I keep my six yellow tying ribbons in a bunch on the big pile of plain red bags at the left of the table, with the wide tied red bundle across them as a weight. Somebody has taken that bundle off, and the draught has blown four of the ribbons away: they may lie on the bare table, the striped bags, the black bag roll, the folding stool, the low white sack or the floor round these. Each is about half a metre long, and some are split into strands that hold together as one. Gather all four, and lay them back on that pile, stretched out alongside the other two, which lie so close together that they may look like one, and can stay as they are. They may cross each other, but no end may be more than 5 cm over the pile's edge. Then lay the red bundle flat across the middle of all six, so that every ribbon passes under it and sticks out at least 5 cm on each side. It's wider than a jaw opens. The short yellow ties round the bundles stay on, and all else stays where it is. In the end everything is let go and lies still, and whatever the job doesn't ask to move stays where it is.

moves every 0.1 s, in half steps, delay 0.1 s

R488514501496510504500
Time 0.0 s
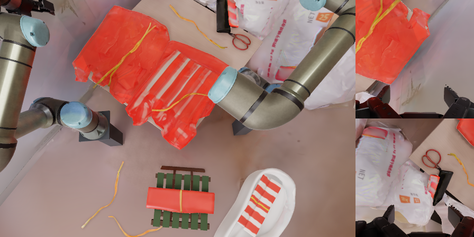C574 R617672432498587548400502492087 L361675410495588546401500490087

R478528504495520511500
R458552507490536519493
R451564509489546523493
R437578511485556526488
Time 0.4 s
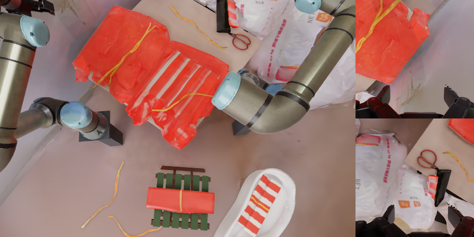C574 R612677433498589545400494507083 L361675410495588546401500490087

R433582511485560528494
R431586512483564528489
R431586512483564526494
R431588512483566524489
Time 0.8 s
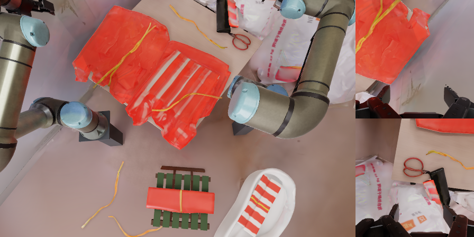C574 R600692435498593537413481545072 L361675410495588546401500490087

R429586512484566522494
R431588512484566520489
R431586512484566518494
R433588510484568518489
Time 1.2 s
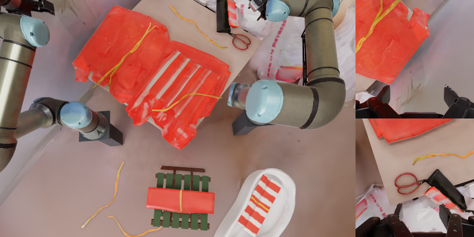C574 R589705437499596529437477574063 L361675410495588546401500490087

R433588510484568516495
R435592509483568514490
R437592511483568512495
R439594509483570512489
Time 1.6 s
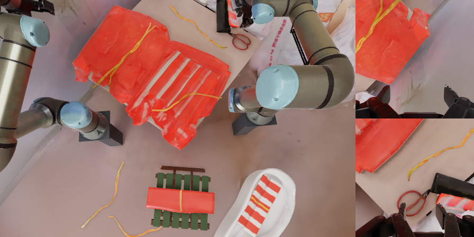C574 R575723439500598518481482597050 L361675410495588546401500490087

R441594509485570510494
R445596508485568508489
R447598508485568506494
R458594507484564504490
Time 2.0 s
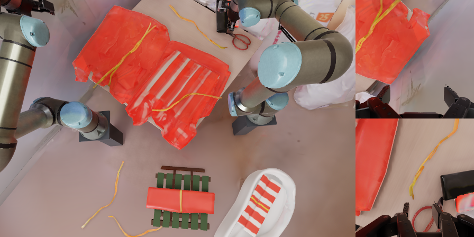C574 R566738441500599510520490597041 L361675410495588546401500490087

R466586506486558502495
R480566504490544501494
R488550501494534501500
R496526500498518500500
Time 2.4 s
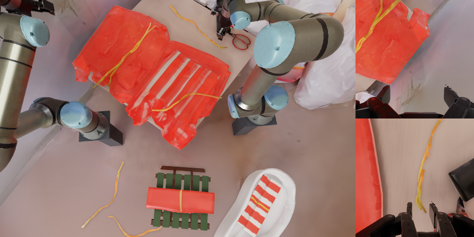C574 R560755442500600501556499583030 L361675410495588546401500490087

R498514498498508500500
hold
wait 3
R502522500500494500500
R506544497500490500500
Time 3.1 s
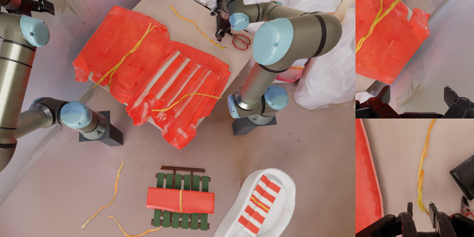C574 R559757442500600500560500580030 L361675410495588546401500490087

R507572493500486500500
R507582493500486500500
R506574495498486500500
R504556498498490500500
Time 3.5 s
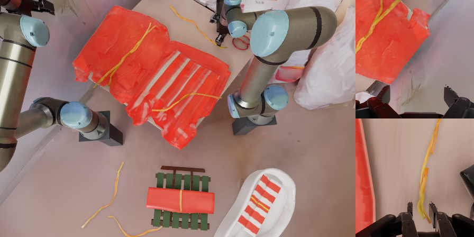C574 R560769441500600500554500584030 L361675410495588546401500490087

R502528498
R500512498
hold
hold
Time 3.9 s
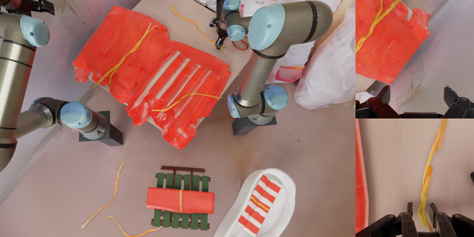C574 R561774441500600500551500586030 L361675410495588546401500490087

R500502498
R500504498
R500504498
R500504500
hold
hold
R500502500
hold
R500504500
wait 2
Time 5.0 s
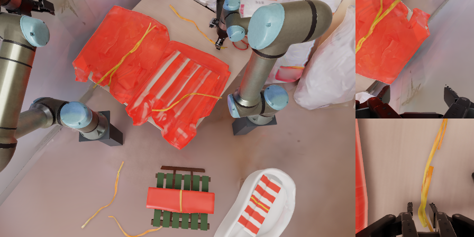C574 R561775441500600500551500586030 L361675410495588546401500490087

hold
R500502500
hold
R500502500
R500502500
hold
R500502500
R500502500
hold
R500502500
R500502500
R500504500
R500500500
hold
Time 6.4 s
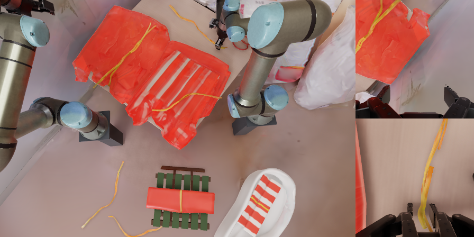C574 R560776441500600500551500586030 L361675410495588546401500490087

R500500500
hold
hold
R500498500
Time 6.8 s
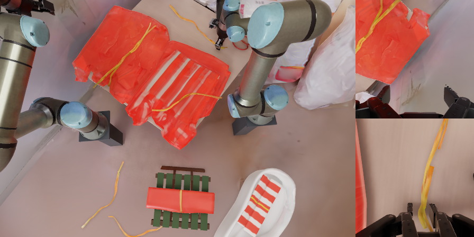C574 R561776441500600500551500586030 L361675410495588546401500490087

R500496500
R500496500500498500470
R500496502500498500470
R500498502502498500470
R500498502502498500487
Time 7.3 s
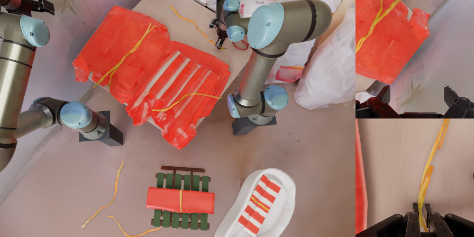C574 R561776441500600499550501586007 L361675410495588546401500490087

hold
hold
R498482502
R494464505
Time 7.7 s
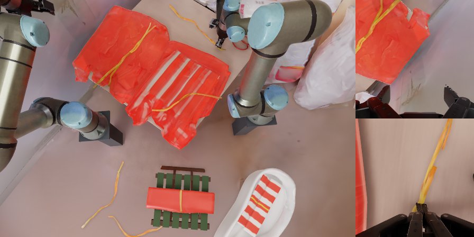C574 R561775441500600500550500587002 L361675410495588546401500490087

R491424507
R489400507
R493424507
R496468502
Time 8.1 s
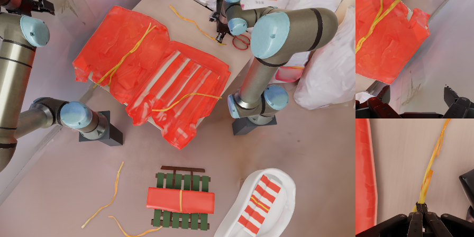C574 R559762442500600500550500587002 L361675410495588546401500490087

hold
hold
hold
hold
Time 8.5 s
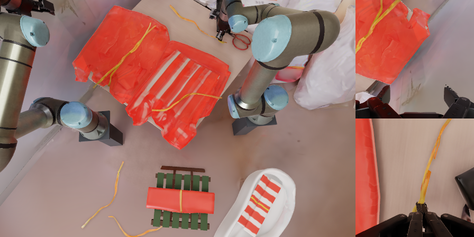C574 R559760442500600500550500587002 L361675410495588546401500490087

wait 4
R491476505500510502497
R481452510502518504497
R462410518505532508497
R452390521507538509497
R436364525507548511497
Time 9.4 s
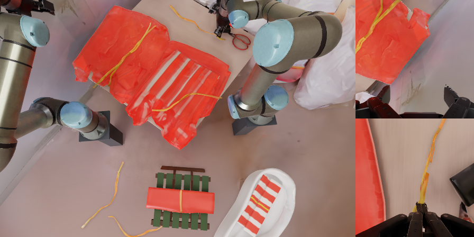C574 R555751444497600502560500580002 L361675410495588546401500490087

R430358526505552511497
R423354529506554513497
R419356529504554516497
R413362528504552516497
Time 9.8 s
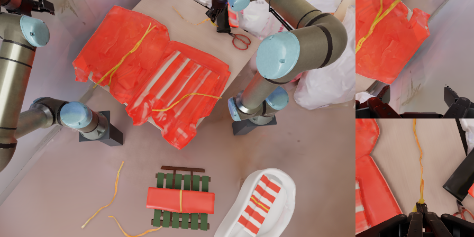C574 R542726449491599507582503557002 L361675410495588546401500490087

R407362528502554516497
R400372527502552516497
R394376528502552518497
R386386527500552518497
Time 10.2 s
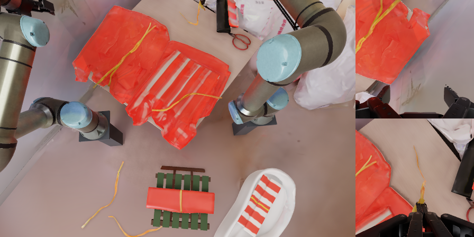C574 R525702454485598512596512527002 L361675410495588546401500490087

R380390527498554518497
R372402526498552518497
R366406525498552520497
R358422524496550521497
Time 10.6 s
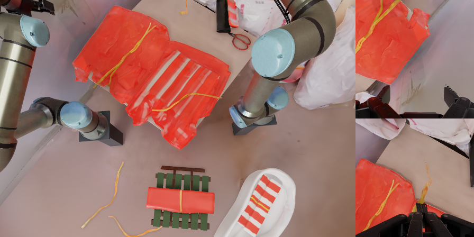C574 R503683459478596518597523494002 L361675410495588546401500490087

R354430524494550523497
R353452518494548521497
R359462514494546521497
R373486502496540519497
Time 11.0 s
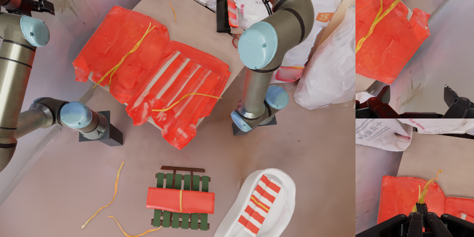C574 R477671462472593523587535465002 L361675410495588546401500490087

R384500493496536517497
R402528473495522507497
R409540464494510499497
R423568444493500493497
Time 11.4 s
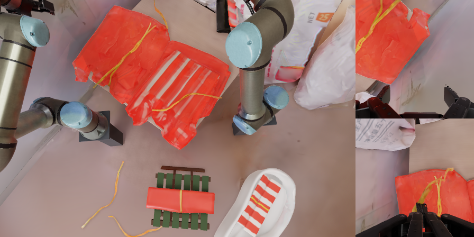C574 R457673460470592526575540448002 L361675410495588546401500490087

R430582433493500491497
R439600420491500491497
R441606418491500489497
R442610416491500491497
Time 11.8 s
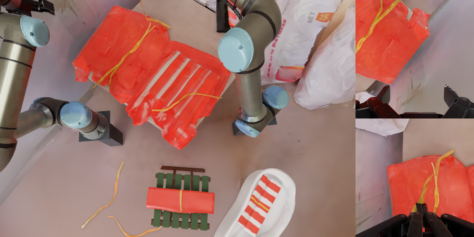C574 R444688448475594521577533446002 L361675410495588546401500490087

R440608416491500489497
R442608416491500491497
R442610414491500489497
R442608414493500491497
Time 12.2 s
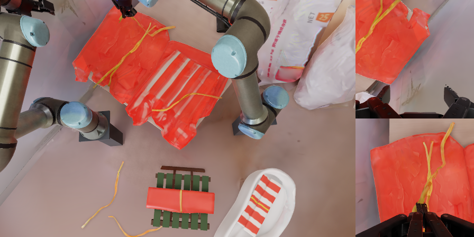C574 R434708432481597516579525444002 L361675410495588546401500490087

R442610414493500489497
R442608416491500489497
R442610416491500489497
R440608416491500491497
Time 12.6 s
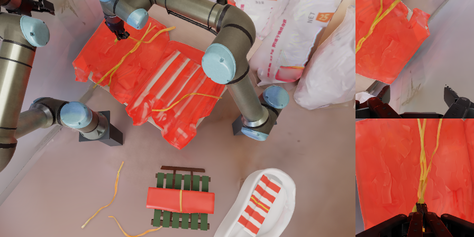C574 R423727417488599511581516444002 L361675410495588546401500490087

R440608414491500491497
R440606416491500491497
R440606416491500489497
R445600420493500491497
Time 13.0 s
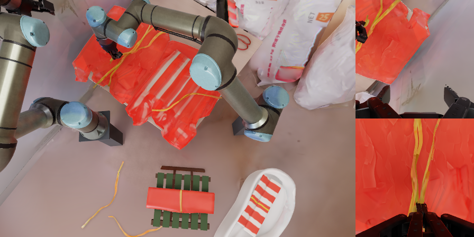C574 R413747402494600505582508443002 L361675410495588546401500490087

R447596425493500491497
R461574440493500493497
R469556455495502494497
R483528476498502498527
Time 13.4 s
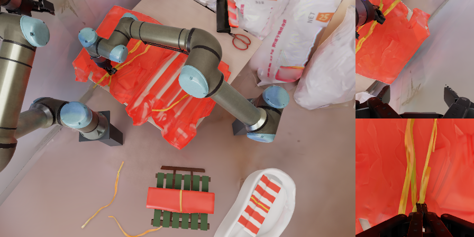C574 R404763389499600501582501443002 L361675410495588546401500490087

R488512485500500500527
R496500496500500500527
R498498498500500500514
hold
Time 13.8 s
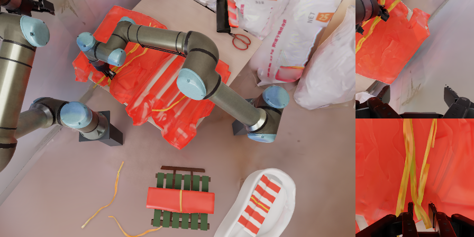C574 R402765386500600500582500442029 L361675410495588546401500490087

hold
hold
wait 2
R508476499500490500500
R518454496500480500500
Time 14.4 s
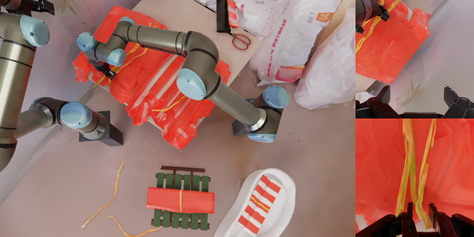C574 R403765386500600500582500443029 L361675410495588546401500490087

R557436488500464500500
R586434480500456500500
R624438474500444500500
R636444471500440500500
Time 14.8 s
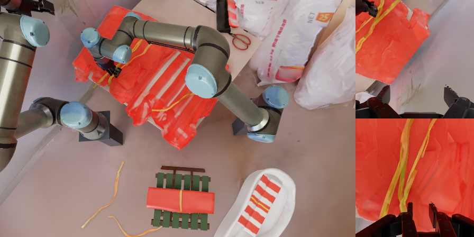C574 R414755384500600500593500462029 L361675410495588546401500490087

R649458467500438500500
R647462468500440500500
R649470467500438500500
R649470467500438500500
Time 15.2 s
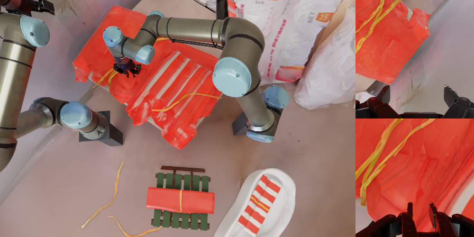C574 R440748378500600500600500500029 L361675410495588546401500490087

R651470467500438500500
R651470467500438500500
R649472467500438500500
R649472467500438500500
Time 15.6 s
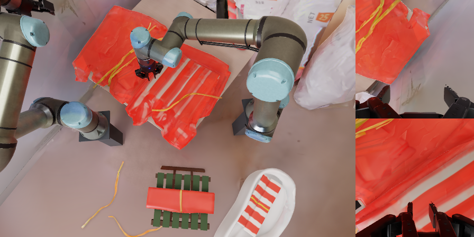C574 R467743372500600500592500539029 L361675410495588546401500490087

R649472465500438500500
R651472467500438500500
R651478467500438500500
R653484467500438500500
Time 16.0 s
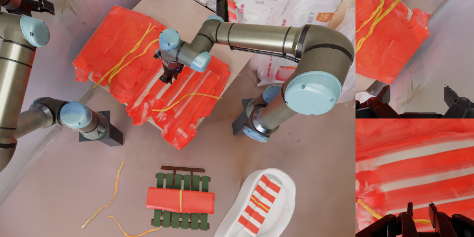C574 R494738366500600500570499571029 L361675410495588546401500490087

R651494465500438500500
R649502467500440500500
R626522472500448500500
R604534478500454500500
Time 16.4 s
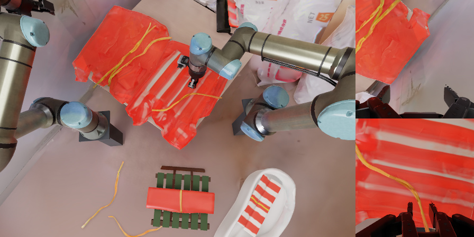C574 R521737360500600501539500592029 L361675410495588546401500490087

R563548485500466500500
R537548492500472500500
R512534497500486500500
R506514499500494498500
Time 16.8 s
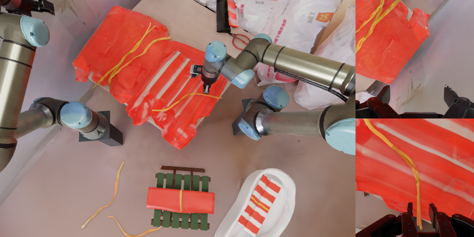C574 R533744358500600501518499598029 L361675410495588546401500490087

hold
hold
hold
hold
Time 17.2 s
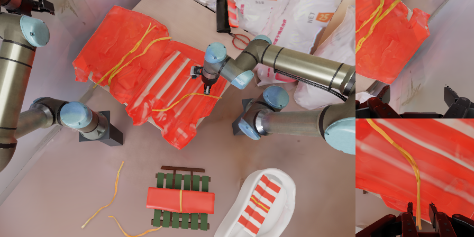C574 R533746358501600501517499599029 L361675410496588546401500490087

R494520501498502500500
R490540499498506500500
R486566500498508500500
R488574499500510500500
R492566499500508500500
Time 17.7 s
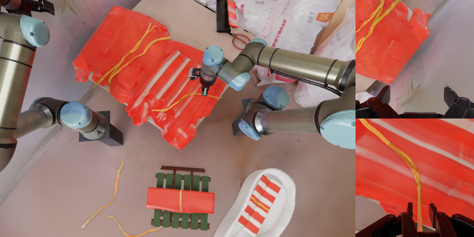C574 R531753358500600500520500598029 L361675410496588546401500490087

R496550498500508500500
R500524498
R500512498
hold
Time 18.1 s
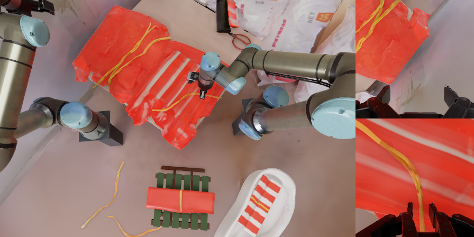C574 R530761358500600500524500597029 L361675410496588546401500490087

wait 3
R500502500
R500504500
R502504500
R502504500
hold
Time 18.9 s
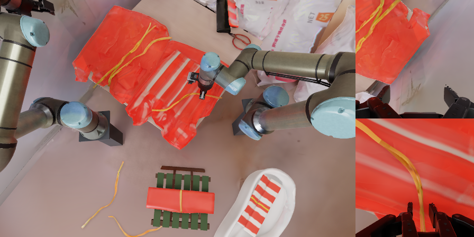C574 R530761358500600500524500597029 L361675410496588546401500490087

R500502500
R500502500
R500504500
hold
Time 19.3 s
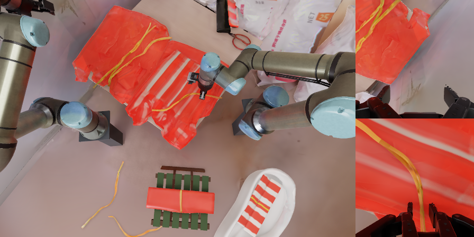C574 R530762358500600500524500597029 L361675410496588546401500490087

hold
R500502500
hold
R500504500
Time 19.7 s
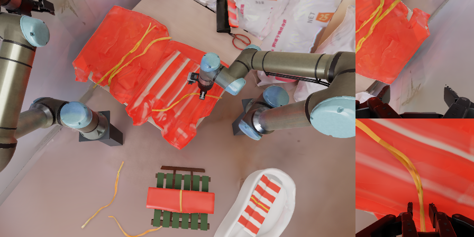C574 R530762358500600500524500597029 L361675410496588546401500490087

hold
R500504500
hold
R500504500
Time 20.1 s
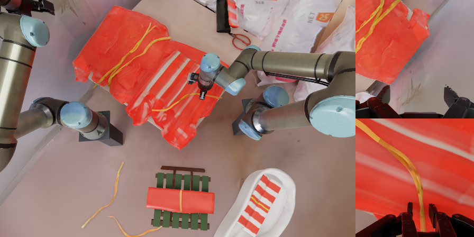C574 R530763358500600500524500597029 L361675410496588546401500490087

hold
R500504500
hold
R500504500
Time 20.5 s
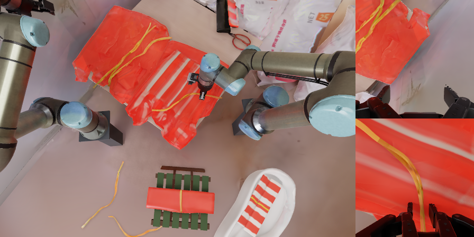C574 R530763358500600500524500597029 L361675410496588546401500490087

hold
hold
R500502500
R500504500
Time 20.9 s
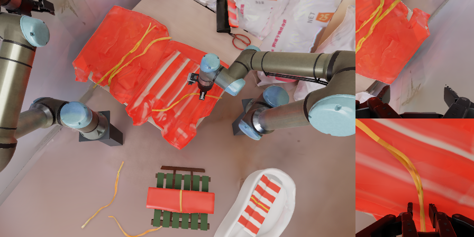C574 R530763358500600500524500597029 L361675410496588546401500490087

R500504500
hold
hold
hold
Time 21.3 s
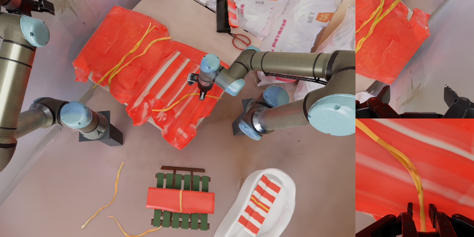C574 R530764358500600500524500597029 L361675410496588546401500490087

hold
hold
hold
R500502500
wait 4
R500498500
R500496500
R500496500
hold
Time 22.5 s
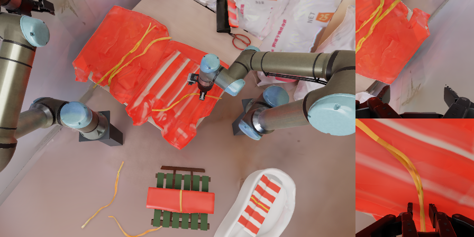C574 R531764358500600500524500597029 L361675410496588546401500490087

R498498502500498500470
R498498502500498500470
R498498502500498500471
R500500500500500500488
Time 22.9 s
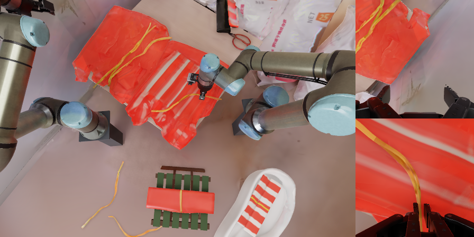C574 R530764358500600500524500597007 L361675410496588546401500490087

hold
hold
R498482500
R496464500
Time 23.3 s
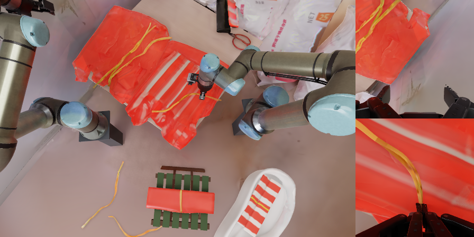C574 R530764358500600500524500597003 L361675410496588546401500490087

R490424503
R486400504
R488422503
R494468501
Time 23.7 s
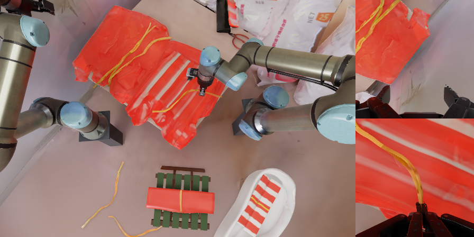C574 R529751358500600500524500597003 L361675410496588546401500490087

hold
hold
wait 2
R493478513500508502497
R489458527502518502497
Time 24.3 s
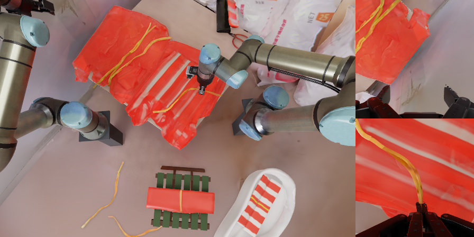C574 R528748358500600500524500597003 L361675410496588546401500490087

R478420553502536504497
R471402566502546504497
R461382585503556506497
R458378591503558506497
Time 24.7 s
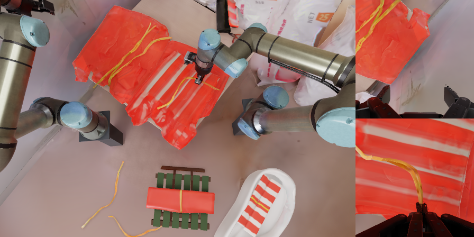C574 R524735367498600501545500589003 L361675410496588546401500490087

R453378600503562506497
R451380602501562506497
R447388606501562506497
R444392611501562506497
